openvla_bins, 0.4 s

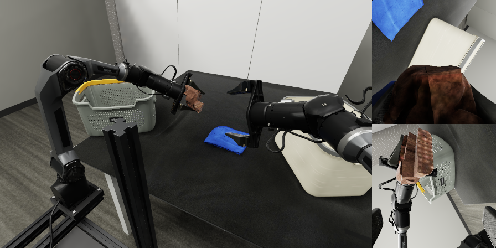R 129 -29 549, -56 -7 83, -3 100 6, 106. L 44 -89 773, 89 35 29, 39 -92 -8, 63. Camera 601, 0 -82 -57

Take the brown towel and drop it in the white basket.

116 119 154 107 117 160 253 141 154 106 101 127 121 55
